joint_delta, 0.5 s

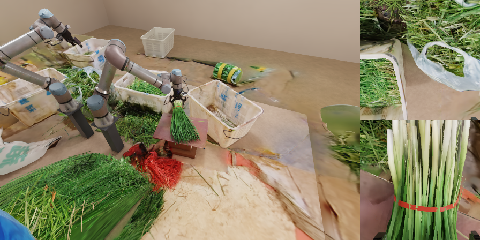R joints 33 -58 96 -128 -101 88, 419 -697 433, -17 -12 -98, 59 -80 0, 88. L joints 72 -126 112 -101 -82 -16, 370 272 819, 46 0 -89, -1 100 0, 87. Camera -557 -1173 1350, 63 30 -71, 43 -91 0

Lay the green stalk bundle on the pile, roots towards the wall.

R509536508459500515500
